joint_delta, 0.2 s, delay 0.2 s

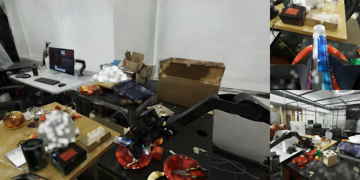R joints 23 161 111 10 -6 -5, 599 271 102, 66 39 -64, 51 -86 -1, 31. Camera 191 610 593, 69 -62 -36, -66 -75 3

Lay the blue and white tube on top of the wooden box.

R473364431437500501469
